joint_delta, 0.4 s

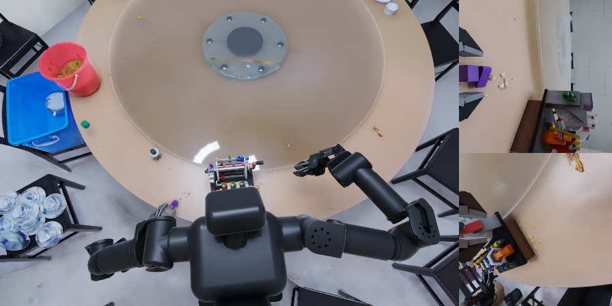R joints -108 -106 118 -131 131 -41 -58, 260 -312 220, 0 64 -77, -87 39 32, 25. L joints 14 65 -70 -66 37 -75 5, 169 320 28, 74 -62 -26, -65 -76 0, 46. Camera 10 4 1258, 33 -1 -94, -9 -100 -2

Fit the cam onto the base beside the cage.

R500500500500500500500501 L515497526495501508491501
